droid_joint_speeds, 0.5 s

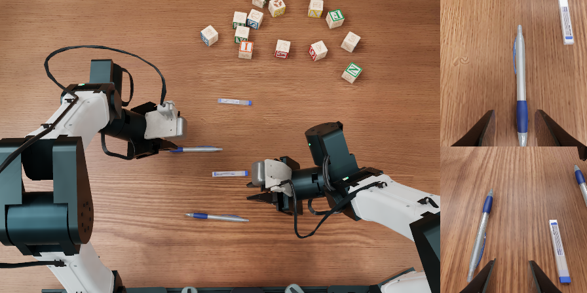R joints 24 91 29 5 -51 -50, 212 -18 66, 0 84 -55, 100 -1 -2, 25. L joints 0 110 64 -43 40 91, 327 147 50, 1 -64 -77, -100 0 -2, 32. Camera 30 54 898, 32 -1 -95, -1 -100 0

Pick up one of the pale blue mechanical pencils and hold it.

[0.00, 0.00, 0.00, 0.00, 0.00, 0.00, 0.75, -0.07, 0.06, -0.06, 0.16, -0.02, -0.08, 0.66]
